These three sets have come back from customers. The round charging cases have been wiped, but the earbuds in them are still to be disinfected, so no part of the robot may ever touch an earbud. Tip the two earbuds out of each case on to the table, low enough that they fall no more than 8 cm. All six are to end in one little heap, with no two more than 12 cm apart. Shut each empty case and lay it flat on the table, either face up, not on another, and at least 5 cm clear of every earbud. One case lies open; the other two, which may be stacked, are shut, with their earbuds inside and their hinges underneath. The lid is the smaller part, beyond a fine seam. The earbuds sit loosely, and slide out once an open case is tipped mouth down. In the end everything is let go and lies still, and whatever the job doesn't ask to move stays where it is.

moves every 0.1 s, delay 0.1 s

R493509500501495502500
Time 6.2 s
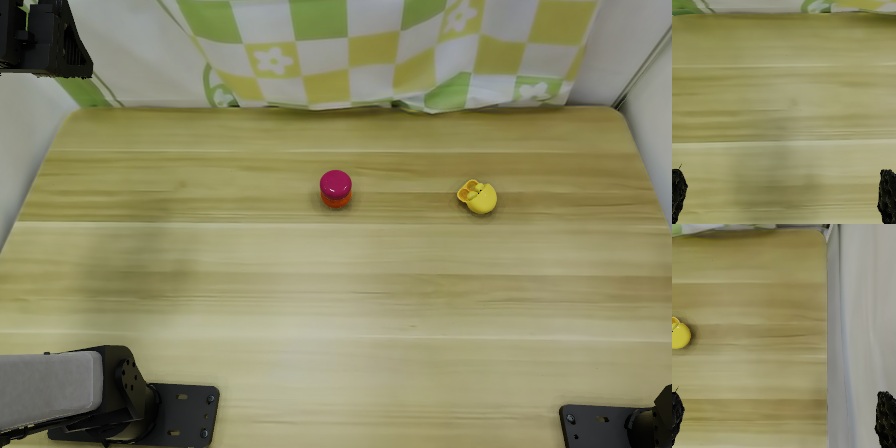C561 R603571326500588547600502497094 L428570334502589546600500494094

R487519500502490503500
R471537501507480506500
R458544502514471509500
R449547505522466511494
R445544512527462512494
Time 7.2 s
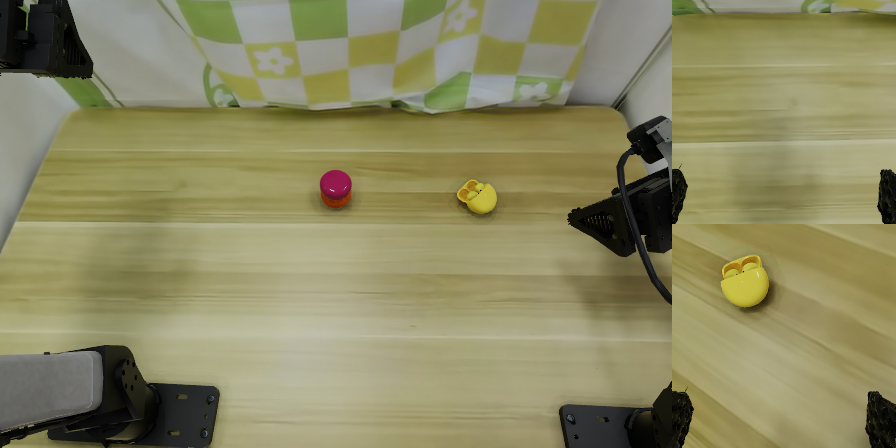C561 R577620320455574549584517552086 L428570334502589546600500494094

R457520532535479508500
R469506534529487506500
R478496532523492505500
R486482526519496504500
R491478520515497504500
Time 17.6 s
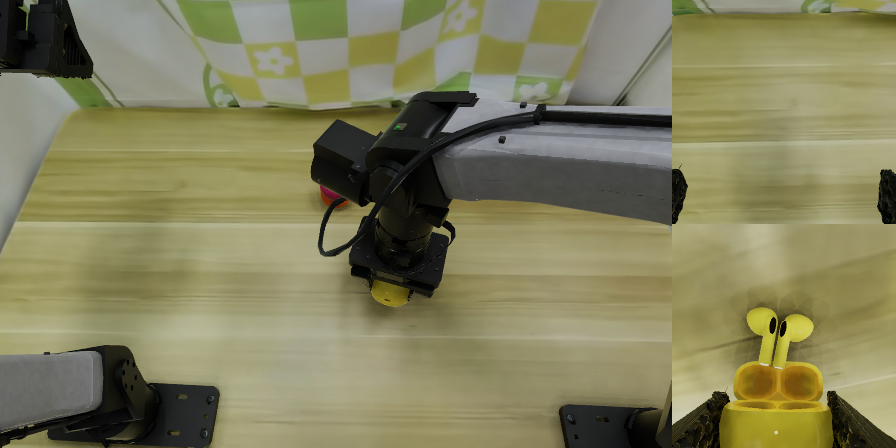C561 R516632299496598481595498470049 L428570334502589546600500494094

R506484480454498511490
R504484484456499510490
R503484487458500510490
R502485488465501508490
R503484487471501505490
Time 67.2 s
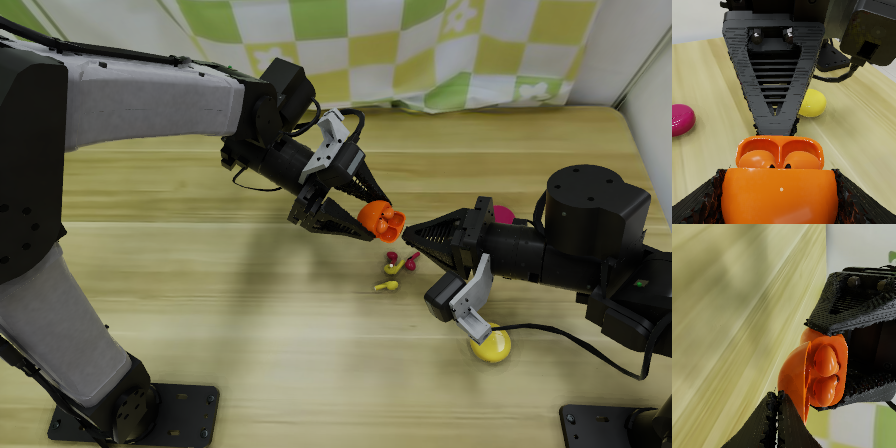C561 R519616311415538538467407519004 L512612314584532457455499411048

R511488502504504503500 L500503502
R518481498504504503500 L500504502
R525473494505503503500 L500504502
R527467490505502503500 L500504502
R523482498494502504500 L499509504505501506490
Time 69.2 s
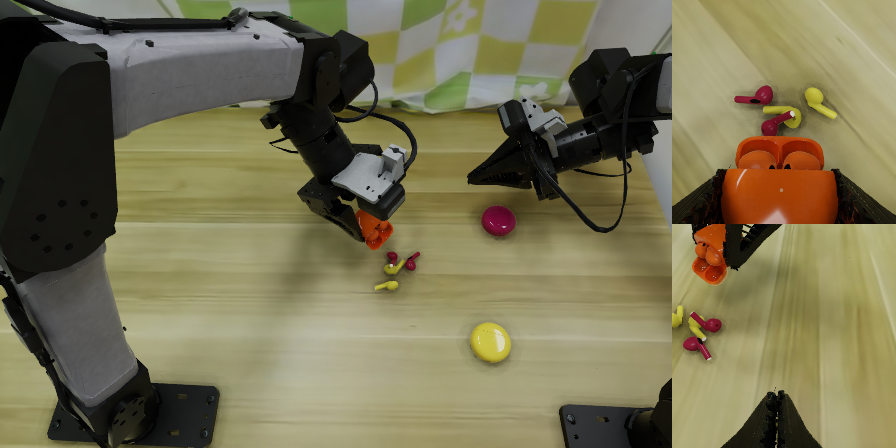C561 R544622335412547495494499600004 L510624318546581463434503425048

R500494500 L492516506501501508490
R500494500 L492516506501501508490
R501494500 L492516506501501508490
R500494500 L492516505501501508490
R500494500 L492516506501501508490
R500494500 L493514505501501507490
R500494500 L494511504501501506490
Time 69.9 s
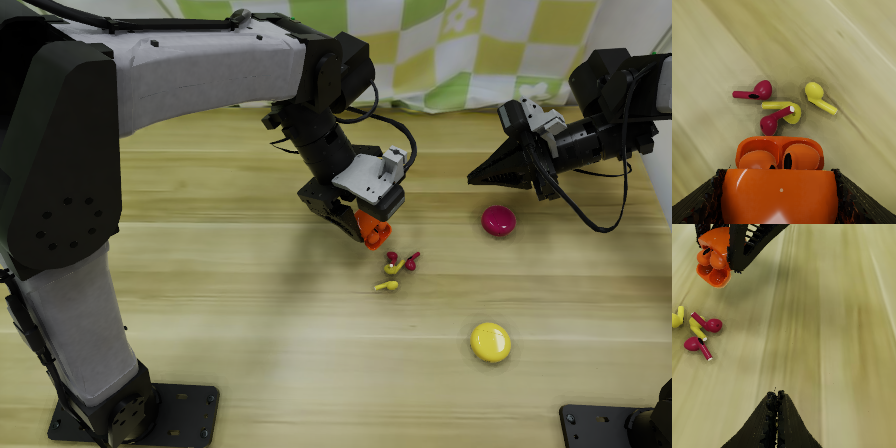C561 R544622335412547495494500600004 L510625319544582463434502425048

R500494500 L494510504501501506490
R501495500 L494510504501501506490
R501495501 L494510504500501506490
R501496501 L495510504500501505490
R500496501 L495510504500501505490
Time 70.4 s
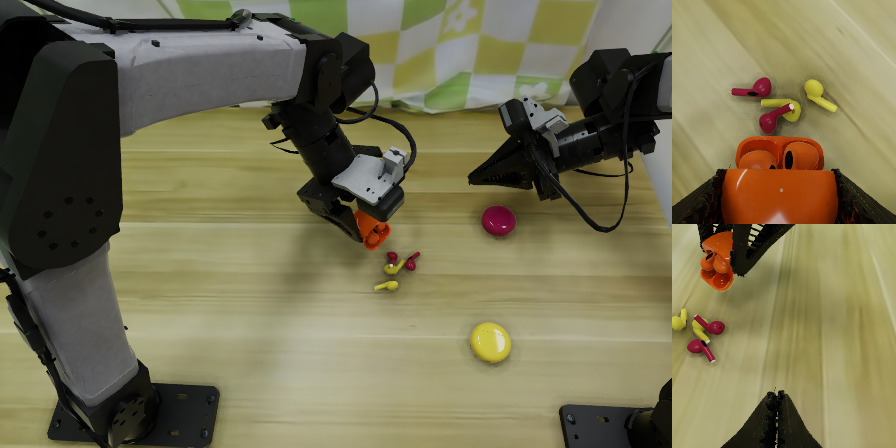C561 R544622335412547495494501600004 L510625319544582464434502425048

R500497501 L495510504500501505490
R500497501 L495510504501501505490
R500497501 L495510504501501505490
R500497501 L495510504500501505490
R500497501 L495510504500501505490
R500497501 L495510504501501505490
R500497501 L495509504501501505490
R500497501 L495509504501501505490
R500497500 L495509504501501505490
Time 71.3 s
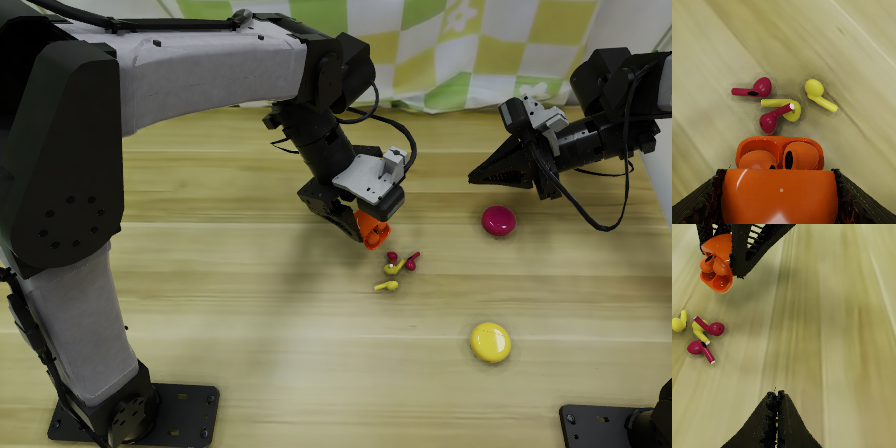C561 R544621335412547495495502600004 L510626319544582463434502425048

R500498500 L495509504501501505490
L495509504501501505490
L495508503500501504490
L496506501500501503490
L497503501
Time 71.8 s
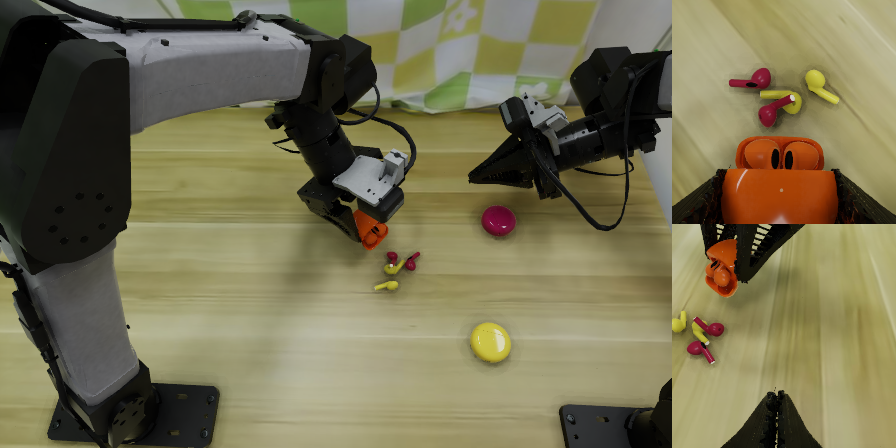C561 R544621335412547495495502600004 L509627320541584464434500425048

L498501501
L498501501
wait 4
L494504504504499508490
L490508507509497515490
L491508506516497522490
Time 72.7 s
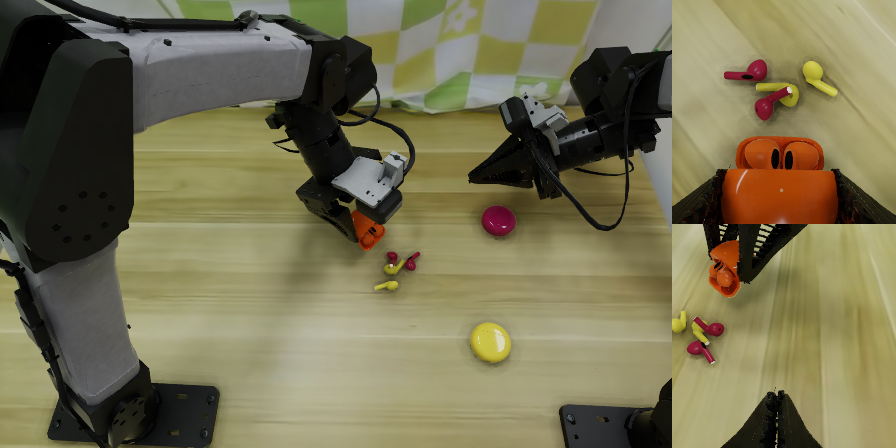C561 R544621335412547495495502600004 L508628320538586465433499426048

L493506502520497526490
L495500502524497528490
L494495505527496528490
L492491508528495527490
L491490509529494527490
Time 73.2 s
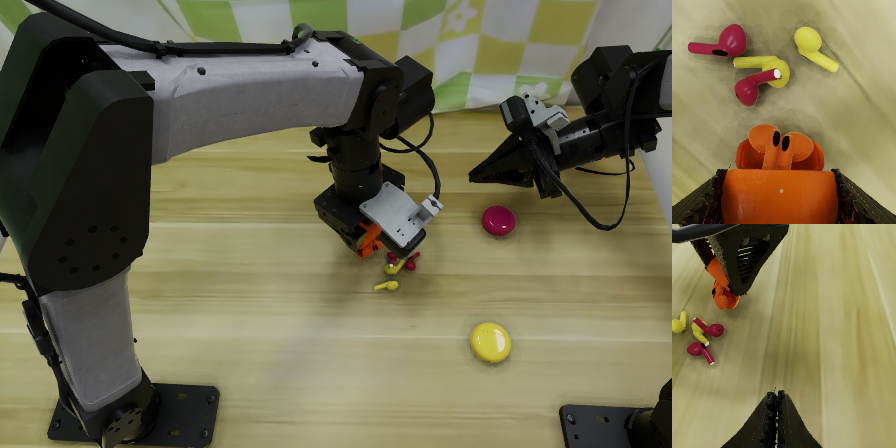C561 R544621335412547495495501600004 L508631318507599486431495428048

L490490509530494528490
L490492508530495529490
L489495507529495530490
L488494507529495530490
L491493507529496528490
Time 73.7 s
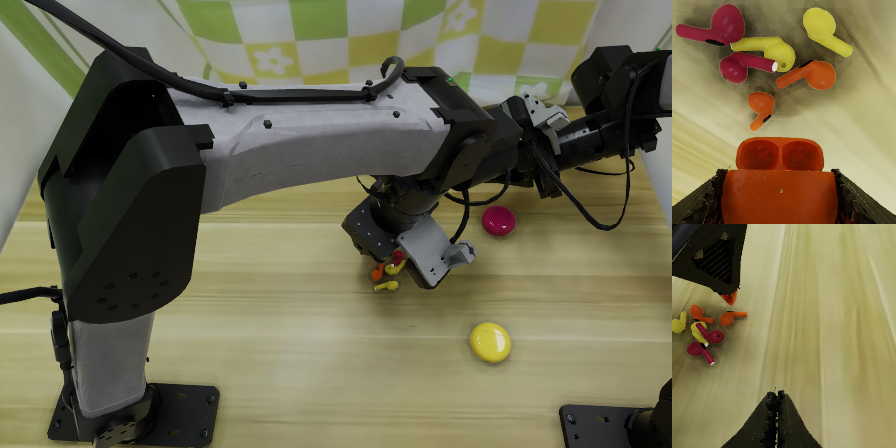C561 R544621335412547495495501600004 L510629317476595518431497427048

L494493506528498526490
L495494506523499521490
L495494506518499516490
L492492508513499511490
L491490508510499507490
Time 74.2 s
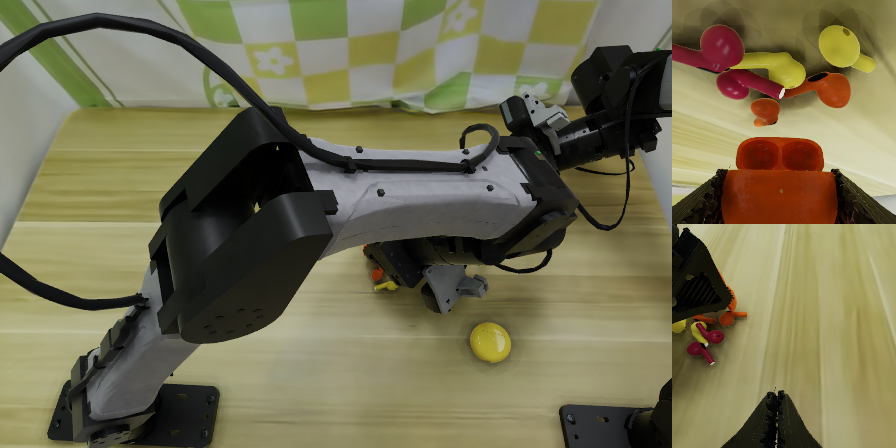C561 R544621335412547495495501600004 L513631316455580538432497427048

L491491507508499505490
L492493506506500504490
L494494505505500504490
L494494505505500503490
L494494505505500503490
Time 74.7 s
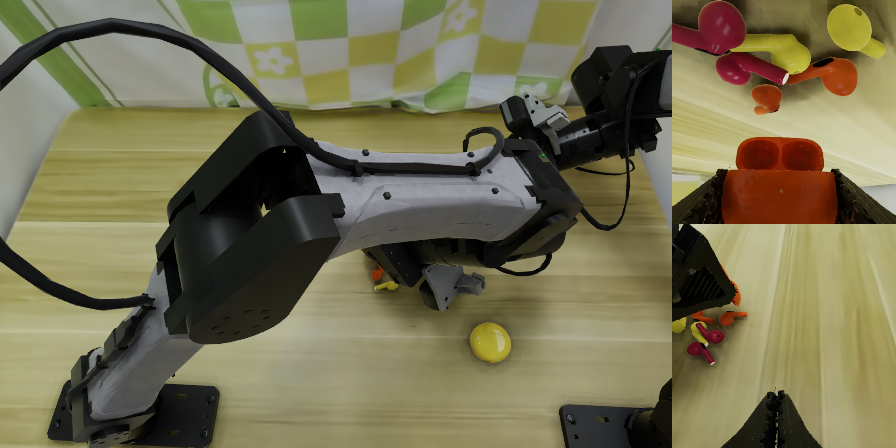C561 R544621335412547495495501600004 L512630317452578541433498426048

L494495504505500503490
L495495505505500503490
L494495504505500503490
L494495504505500503490
L494495504505500503490
L494495505505500503490
L494495504505501504490
L495496503504501503490
L495496503503501503490
L495497502503500503490
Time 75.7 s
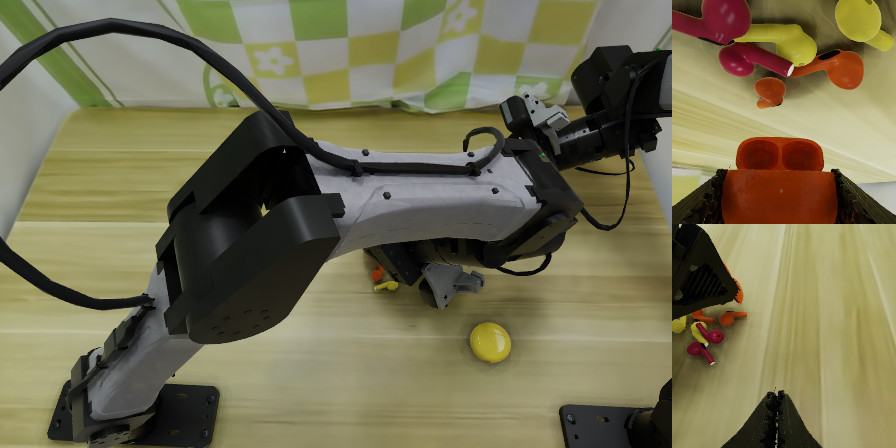C561 R544621335412547495495501600004 L512629318452577542433499426048

L495497502502500503490
L495497502502500503490
L496497502502501503490
L496497502502501502490
L496497502503501502490
L496497502503500502490
L496497502503500502490
L496497502502501502490
L496497502502501502490
L496497502502501502490
L496497502502500502490
L496497502503500502490
L500490504503500498490
L504483505503500495490
L502480508498494480490
L500477511492488465490
L496478514487484454490
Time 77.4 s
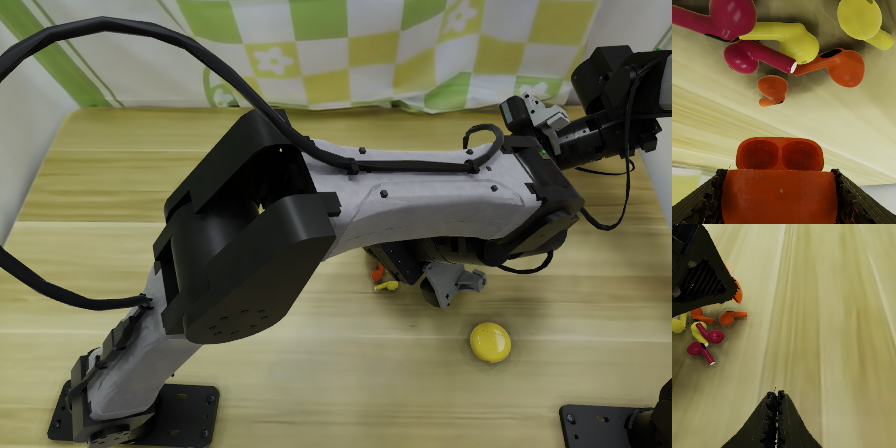C561 R544621335412547495495501600004 L511628317455580540434501424048

L498481520484482447490
L500493520483485446490
L501503518483490446490
L495517514486497452490
L490522513491503456490
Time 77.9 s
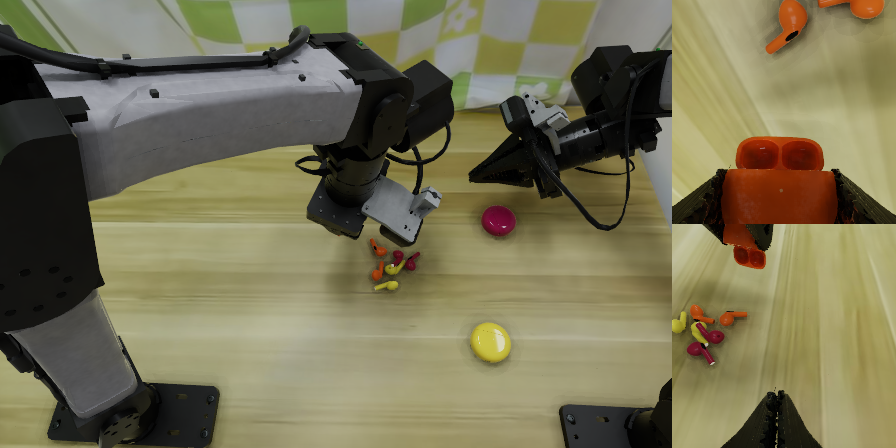C561 R544621335412547495495501600004 L498626324494599512462509408048

L482523494489505473490
L475520478486505487490
L485514485491506492490
L488515490495505493490
L485519494496503495490
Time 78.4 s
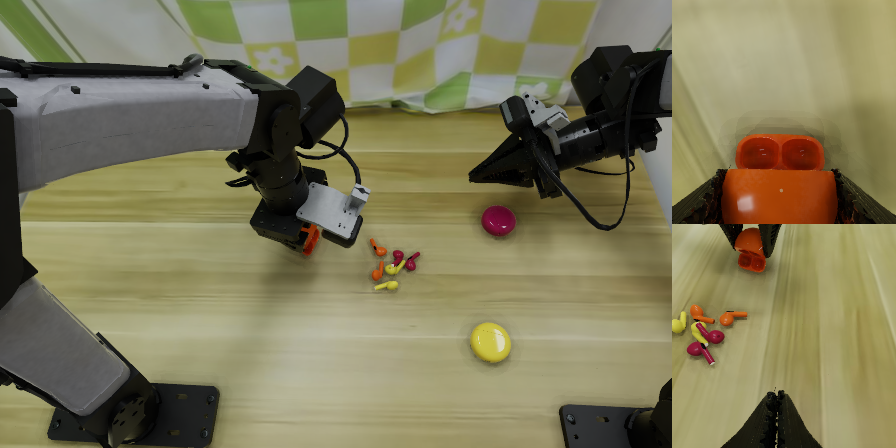C561 R544621335412547495495501600004 L486636321513599496464501407048

L480523497496502496490
L476524498497502498490
L479520502498502497490
L489512505496502485490
L489511504492501476490
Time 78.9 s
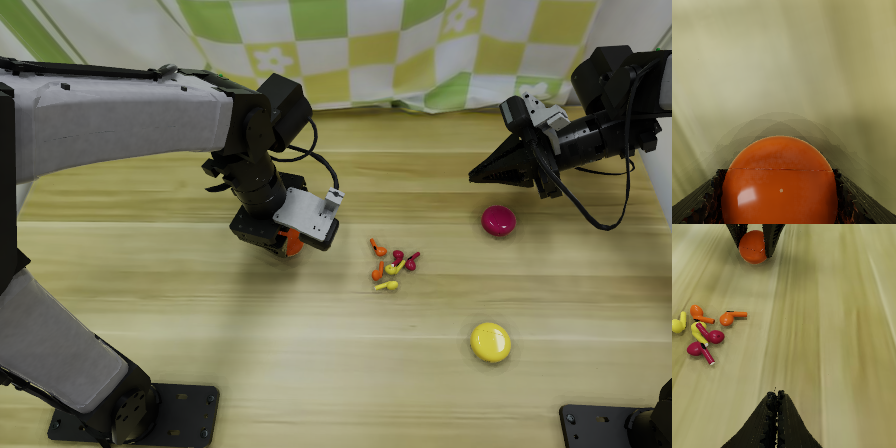C561 R544621335412547495495501600004 L480639321518598491463498407048

L492510503489501468490
L498509500487502463490
L503507497490504467490
L505505496493504473490
L505502496498504483532
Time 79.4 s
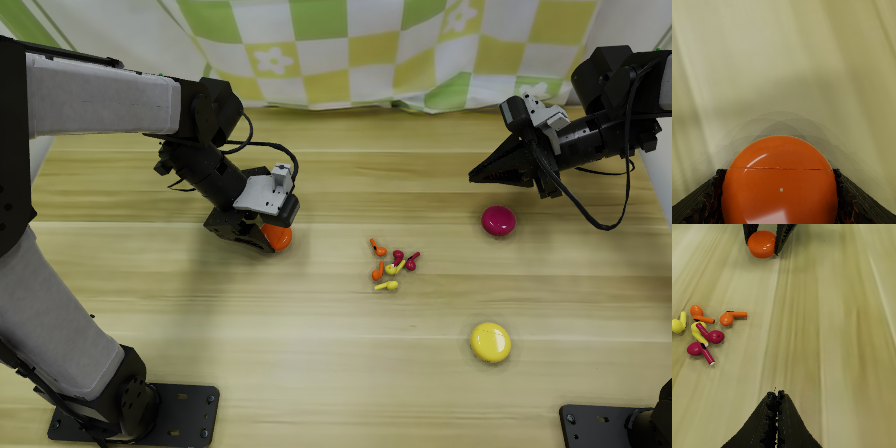C561 R544621335412547495495501600004 L476641323551583477465496406048

L504498496500503489532
L504498496500502493528
L504498497500501495500
L504499497499501495500
L504498497499500495500
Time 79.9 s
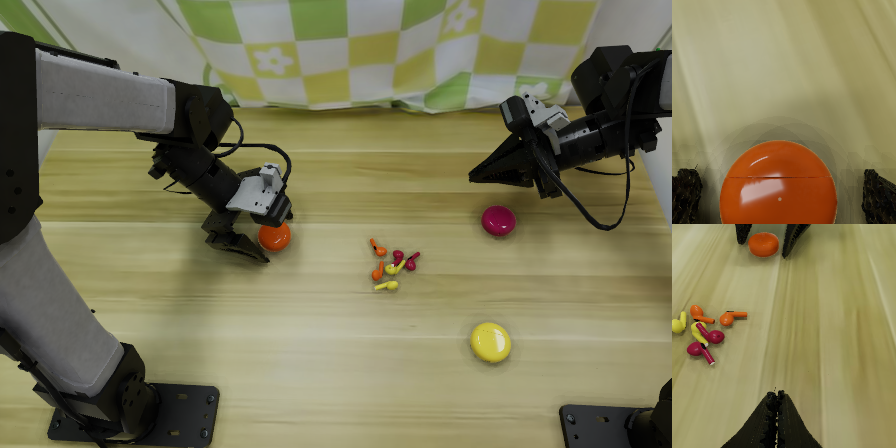C561 R544621335412547495495501600004 L476641323557578475462498408079

L504498497499500495500
L504498497499499496500
L504498497499499496500
L503498497499499495500
L503498498499499496500
L503498498499499496500
L504498497499499496500
L503498497499499495500
L504498498499499495500
R502497497500500498511 L502490498499499496500
R504493493500500496511 L500483499499499496500
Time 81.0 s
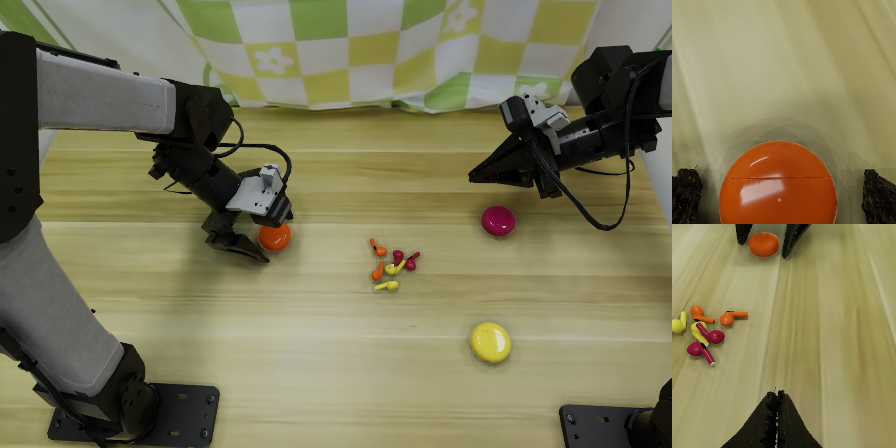C561 R544621335412547495495501600006 L476641323557578475462498408079

R509486485500500491529 L495465500499499496500
R513482479500500486524 L491449502501499496500
R516481475500500482536 L484440492504499500506
R518483472499500480524 L479437478505500504506
R519486471498500479535 L474442463505500509510
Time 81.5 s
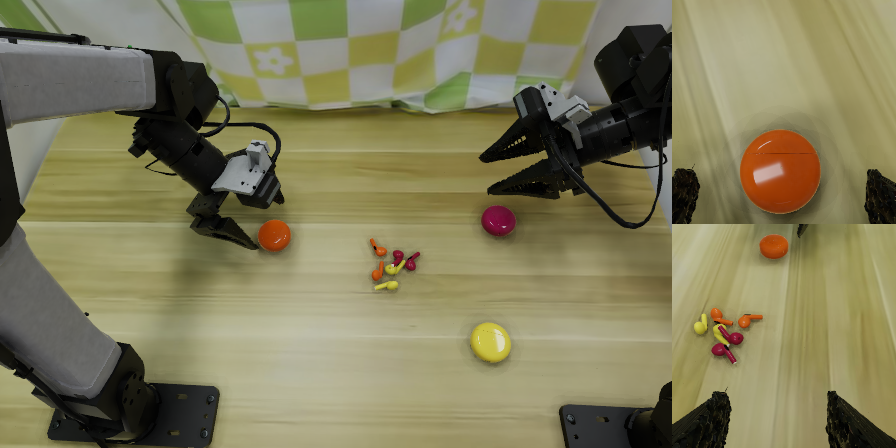C561 R547612329416554497495498600055 L473629323556579476462499408083

R520487472497500479524 L471448458505500512507
R517491477497500482522 L474461464503499512506
R514493484498500484510 L479472470502499510500
R510496493499500488505 L486485482500499506500
R507498499500500491500 L492491490500498503500
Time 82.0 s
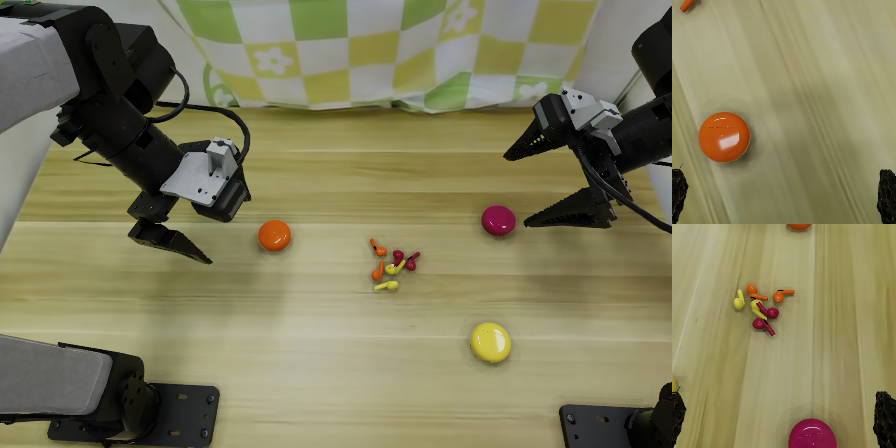C561 R552606320426567496496501600093 L465613311545587480460500408093

R505499501500500494500 L496493496
R504499502500500495500 L498493499
R503499503501500495500 L498493500503498499500
R503498504501500495500 L499493500503498499500
R503498505502500496500 L499494500502498499500
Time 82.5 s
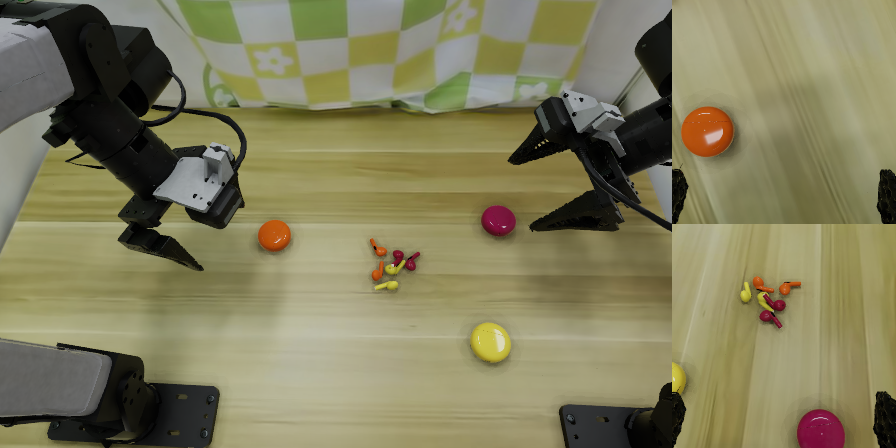C561 R553607319428569495496503600093 L463612310542588479460497408093

R502498505502500496500 L499494501502498499500
R502498505502500496500 L499495501502498499500
R502498505502500496500 L500495501502498499500
R502498505502500496500 L500495501502498499500
R502498505502500496500 L500495501502498499500
R502498504501500496500 L500495501502498499500
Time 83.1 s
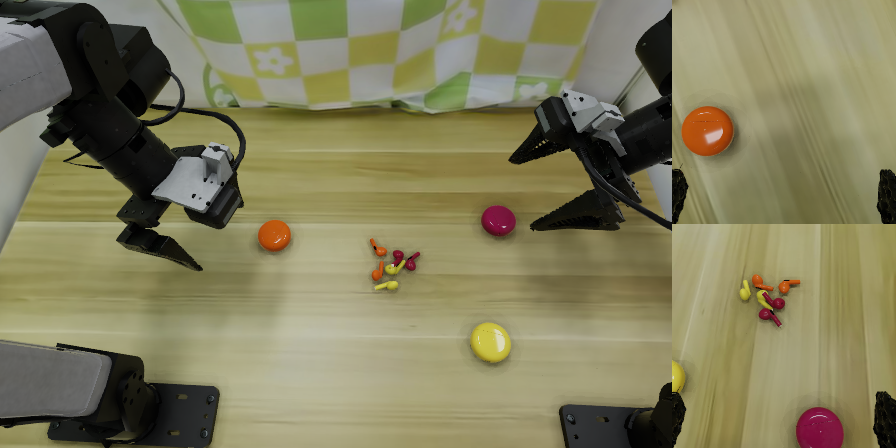C561 R553606319429570496496502600093 L463612309542588479460497408093

R501499502 L500495501502498499500
L500495501
R500502499 L500497501
hold
hold
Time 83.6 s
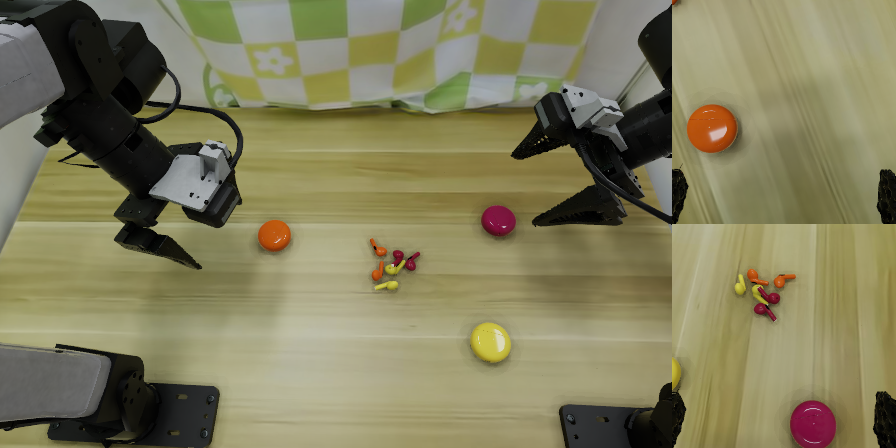C561 R554606320431572497496501600093 L463611310543588481461499408093

hold
hold
hold
hold
hold
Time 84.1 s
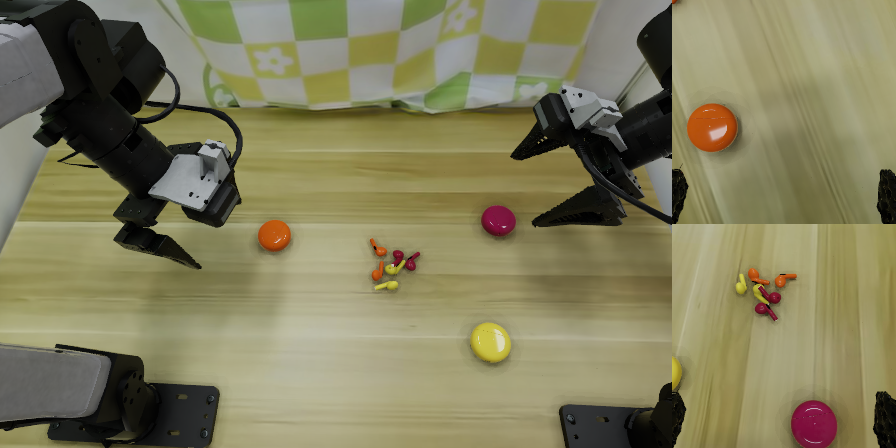C561 R554606320431572496496501600093 L463611310543588481462499408093

hold
hold
hold
hold
hold
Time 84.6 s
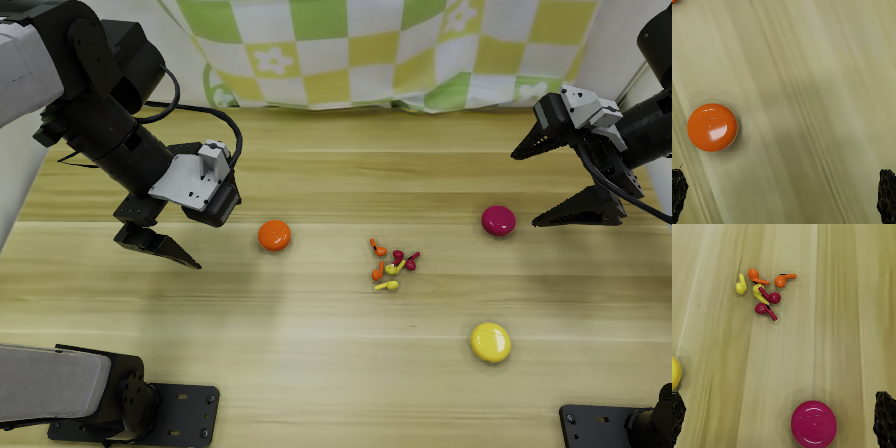C561 R554606320431572496496501600093 L463611310543588481462499408093

hold
hold
hold
hold
hold
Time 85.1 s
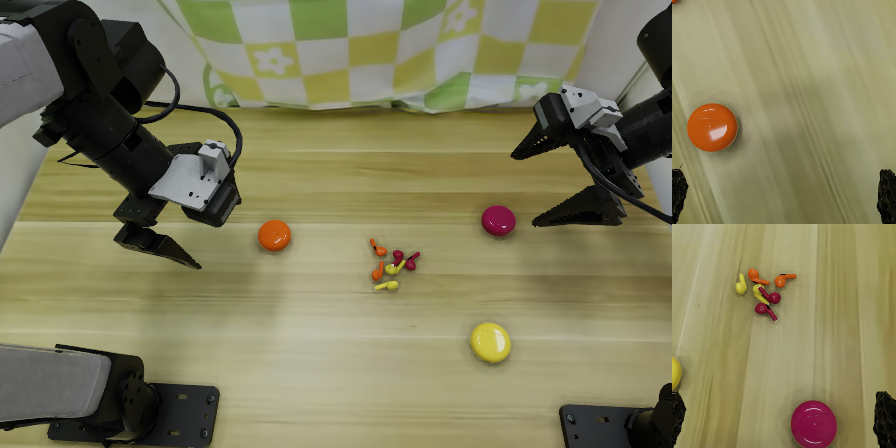C561 R554606320431572496496501600093 L463611310543588481462499408093

done
